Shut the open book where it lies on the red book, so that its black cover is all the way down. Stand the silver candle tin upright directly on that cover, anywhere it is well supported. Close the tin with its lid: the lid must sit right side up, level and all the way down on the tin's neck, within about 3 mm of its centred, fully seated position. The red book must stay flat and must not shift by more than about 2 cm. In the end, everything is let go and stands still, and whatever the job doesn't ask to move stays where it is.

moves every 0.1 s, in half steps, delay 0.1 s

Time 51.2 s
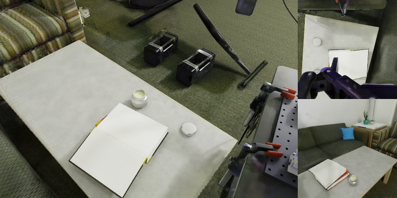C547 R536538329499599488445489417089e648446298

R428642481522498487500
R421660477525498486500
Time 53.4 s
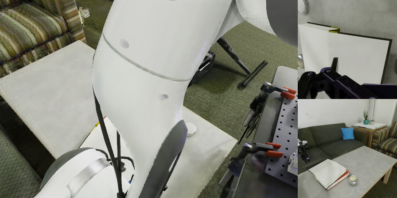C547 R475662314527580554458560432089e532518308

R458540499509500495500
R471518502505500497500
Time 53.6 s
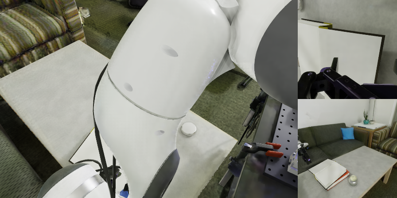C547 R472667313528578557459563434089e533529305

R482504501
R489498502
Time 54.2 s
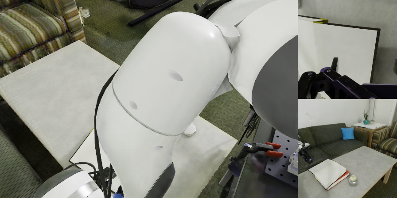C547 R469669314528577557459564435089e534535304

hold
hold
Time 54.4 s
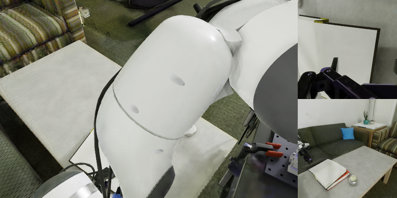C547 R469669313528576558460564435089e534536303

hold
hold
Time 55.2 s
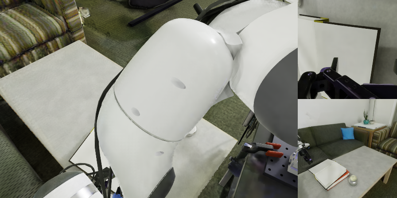C547 R469669314529576558460565435089e535537303

R530548543
R531554547
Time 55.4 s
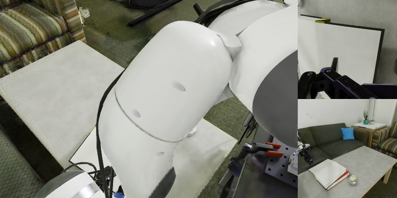C547 R470671316529575559460566436089e535537304

R531554549
R524542540
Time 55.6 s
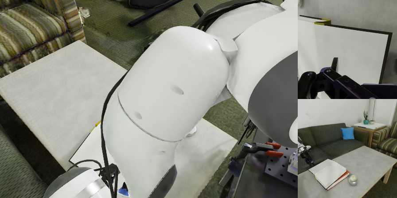C547 R473674320530575559461566436089e535539305

R517532531
R510506514
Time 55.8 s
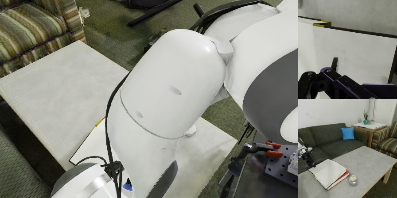C547 R475677323530575559460566436089e535540306

R504484503
R501460496495498503500
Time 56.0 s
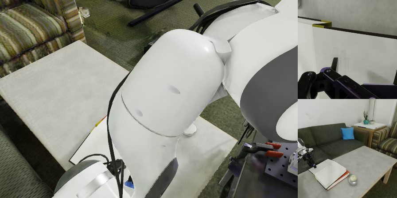C547 R475678325530575559460566436089e535540307

R501438494495498505500
R503418496491500505500
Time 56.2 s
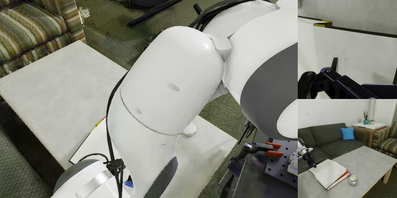C547 R475677324530575558460566436089e534538307

R508406499489502506500
R519392507483504507500e484330538
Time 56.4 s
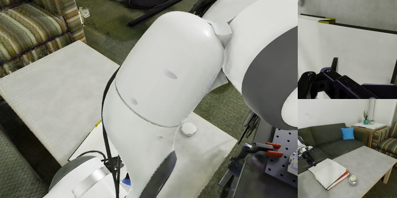C547 R473672324529576558460564434089e533533308

R530384513478506511500e492314551
R544376529472506512500
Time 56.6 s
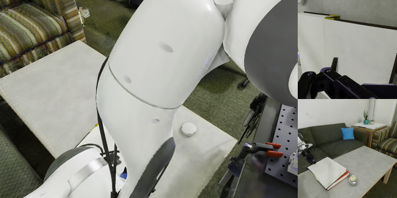C547 R472666324527579555459561432089e532525309

R558370542466508513500
R574372560460508512500
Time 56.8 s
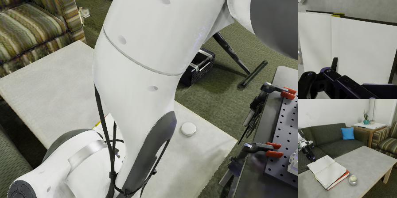C547 R471659325525583550457555429089e531514313

R587374575456508509500
R601390589454508507500
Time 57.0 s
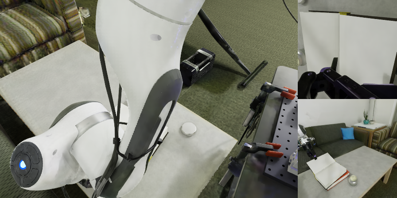C547 R472652330523588541453547425089e533502320

R609404594453506505500
R609430594453504505500
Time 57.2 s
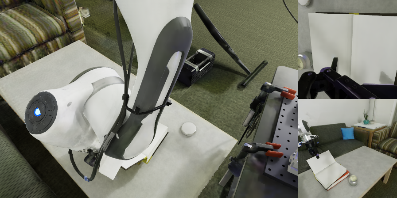C547 R476645339522592532450539422089e537492330

R603448589455502505500
R596474586460502508500e576442609
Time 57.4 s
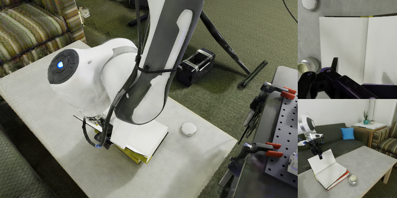C547 R483641348523595521449530419089e542486340

R588492581464500511500e571464600
R577514575470498513500
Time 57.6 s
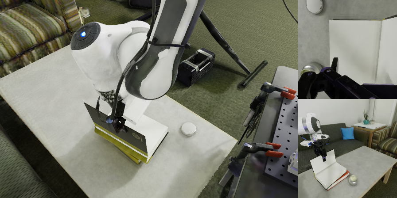C547 R489640358522597512448522418089e547483349

R570528570473498516500
R557546560479498517500
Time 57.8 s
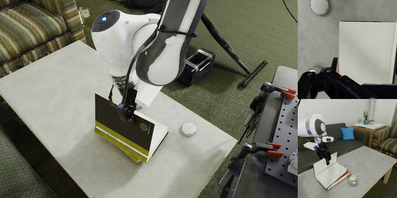C547 R495641366520598505447515416089e551483356

R546562552481498519500
R534576542487498520500
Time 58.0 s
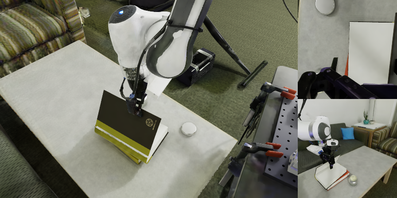C547 R500645373517599501447510416089e554485362

R525584536491498519500
R514584528495496517500
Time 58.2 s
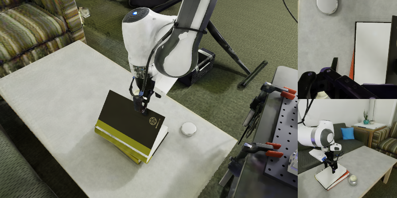C547 R504650378513599497446505416089e556489367

R503582521499496516500
R494576511502496514500e486568510
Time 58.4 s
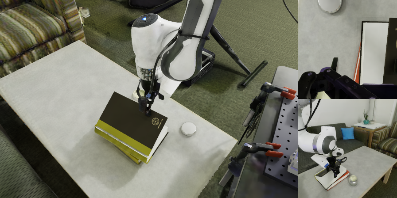C547 R506657381510599496446503416089e556494370

R491568507502496512500
R488558500502496511500
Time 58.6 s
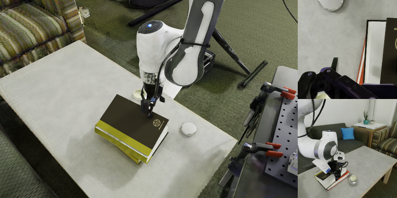C547 R507662383508600497446501416089e556499371

R485550496503496509500
R485542492503496509500
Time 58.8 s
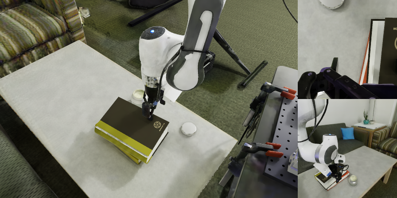C547 R507667384507600497446501416089e555503371

R485536492501496508500
R485530490501496506500
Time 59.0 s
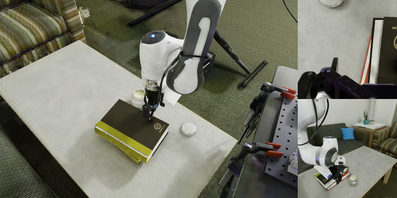C547 R507670384506600497446501416089e554506371

R487524490501496506500
R487516490501496506500
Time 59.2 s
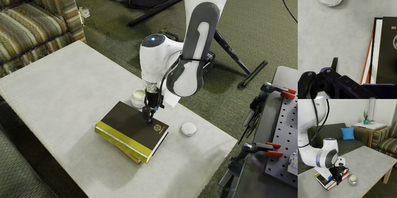C547 R507672384506600498446501416089e553508371

R488508488501496506500
R487490490501498506500
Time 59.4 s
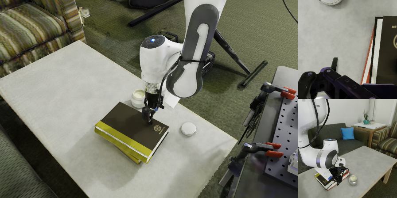C547 R507673384506600498446501416089e553508371

R489474490501498506500
R480444509
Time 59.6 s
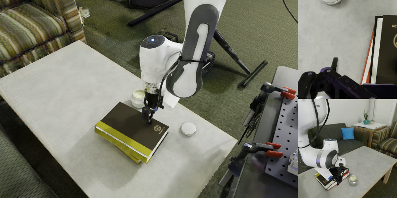C547 R507673384506600498446501416089e553508371

R475416530501502506500
R458418572501508506500
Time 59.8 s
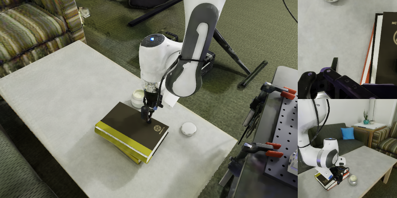C547 R505671386505600499446501416089e553507371

R449430605499512504500
R441454630497514504500
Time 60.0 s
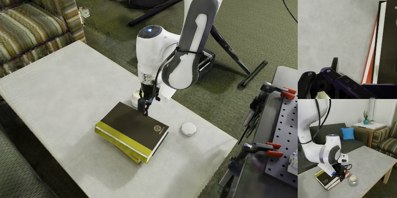C547 R502666392504600500444502417089e555505372

R435476640497516506500
R436500624497514508500
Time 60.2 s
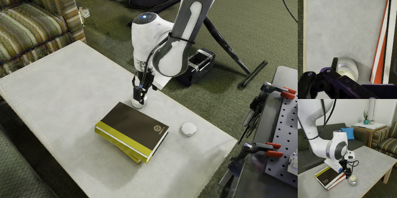C547 R498661403504600501441503419089e558504375

R437520603497512508500e511586520
R450538563497508508500e501584508
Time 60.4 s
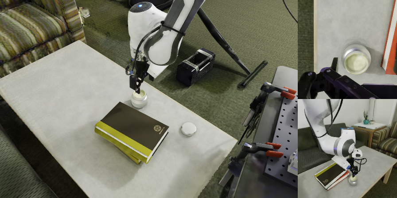C547 R495660414503600501438503421089e560508378

R460544532497506506500
R470536509
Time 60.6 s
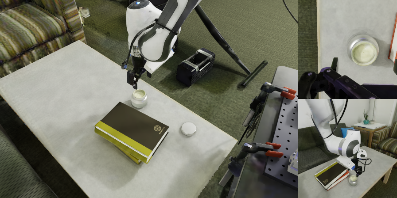C547 R492662420502600501437502423089e561513379

R478522499
R481510495
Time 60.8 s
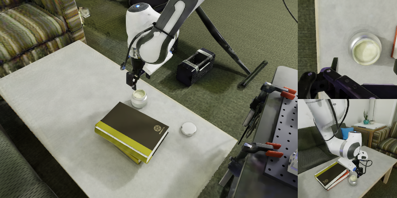C547 R491665421501600501436501423089e561516379

R485500494
R487496492
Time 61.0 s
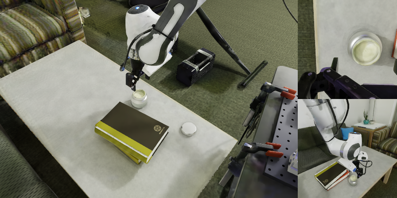C547 R490666422501600501436501423089e560518379

R489496492
R491498493
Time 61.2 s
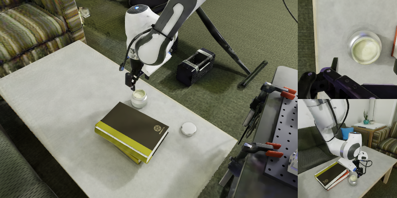C547 R490666421501600501436501423089e560518378

R495500495
hold
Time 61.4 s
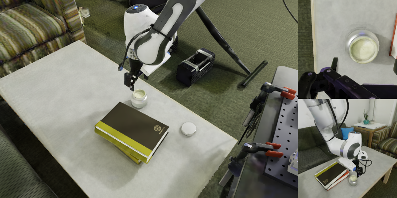C547 R489665421501600500436501423089e560518378

hold
hold
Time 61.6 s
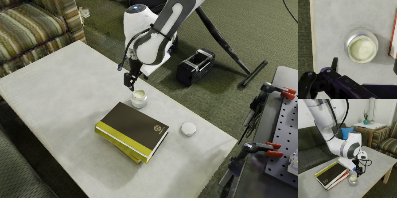C547 R489665421501600500436500423089e560518378

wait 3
R500520498
R501542496
R501566496
R499582496
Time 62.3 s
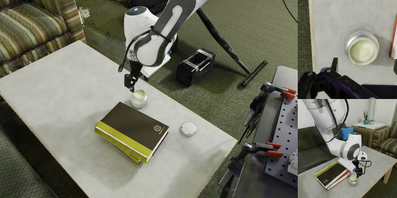C547 R489667420501600500436500423089e560520378

R494576499
R490564500
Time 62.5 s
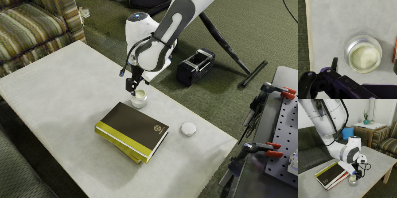C547 R490674420501600499435500424089e560525378

R487538504
R485518506
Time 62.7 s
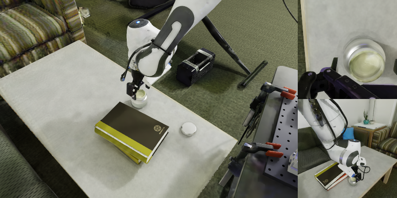C547 R491678419501600499435500424089e560530377

R487506506
R489500506
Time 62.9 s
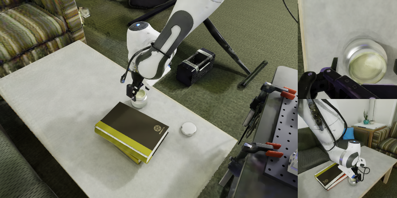C547 R490680419501600499435500424089e560532377

R491498503
R494500501
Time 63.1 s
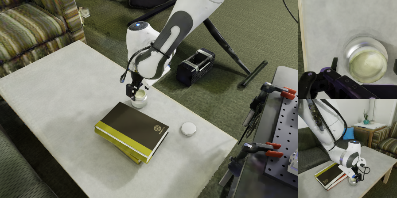C547 R489680420500600499435500424089e560533376

R496500497
hold
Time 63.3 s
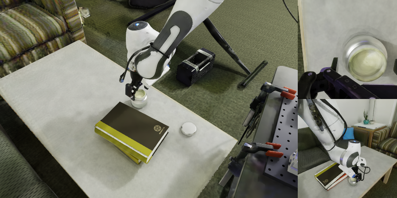C547 R489680420500600500435500424089e560533376

hold
R504502503
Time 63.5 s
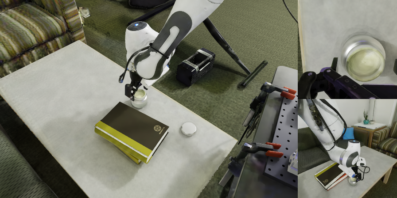C547 R488680419500600500436500423089e560533376

R503500505
R503500505
R504500503
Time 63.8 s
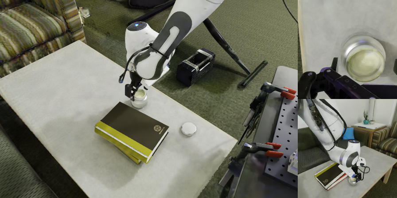C547 R489680420500600500436500423089e560533376

hold
hold
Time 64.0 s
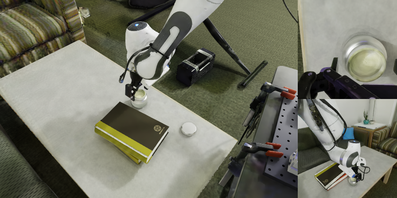C547 R489680420500600500436500423089e560533376

hold
hold
R500498500500500500460
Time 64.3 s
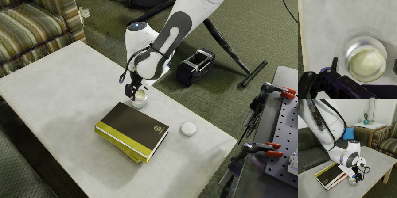C547 R489680420501600500436500423089e560533376

R500498500500500500460
R500498500500500500460
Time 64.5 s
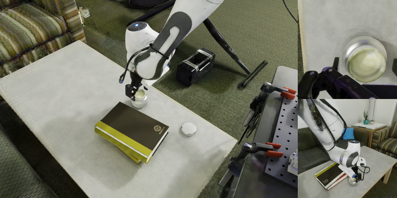C547 R489680420501600500436500423081e560533376

R500498500500500500460
R500498500500500500460
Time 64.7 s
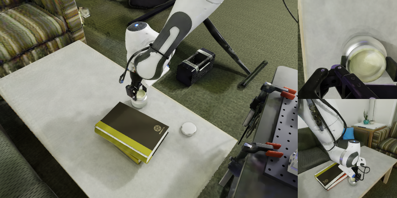C547 R489680420501600500436500423062e560533376

R500500500500500500460
R500500498500500500460
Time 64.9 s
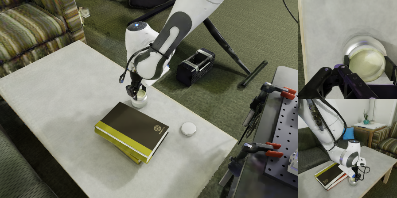C547 R489680420501600500436500423058e560533376

R500500500500500500460
hold
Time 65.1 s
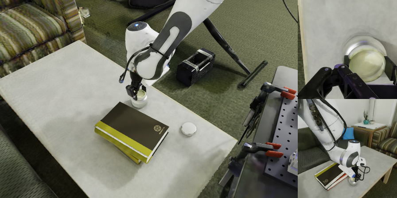C547 R489680420501600500436500423058e560533376

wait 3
R500482498
R500464500
R499418492
R501372482500498500490
R502340448498492500490
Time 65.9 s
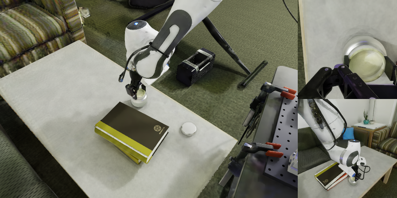C547 R488677420500600500436500423058e559530376

R507324416498488500490
R513348366498482500490
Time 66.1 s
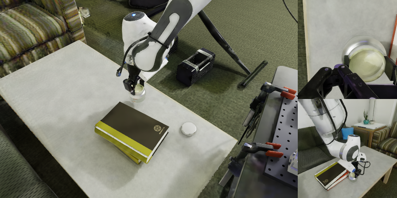C547 R486668418500600500438500422058e559521377

R521378331500476498490
R524418309500472498490
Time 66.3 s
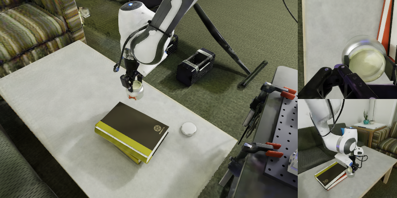C547 R485658411500600500441500419058e558510376

R525444302500470500490
R522460319502472500490e465410426
